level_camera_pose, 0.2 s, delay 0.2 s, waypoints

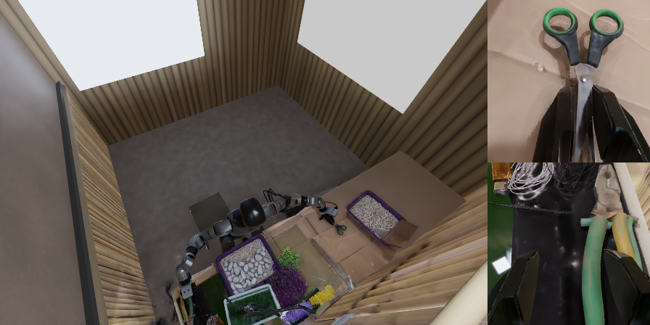R -266 1378 125, 33 62 -71, -91 2 -41, 48. L 573 1408 561, 58 58 -57, -69 -3 -73, 14. Camera 1433, 0 80 60, 100 0 0
R433844281533562429409502459048 L643852390558558443431497427014

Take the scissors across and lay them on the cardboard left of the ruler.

R429847282528565429407501464048 L643854391557559443430498429000
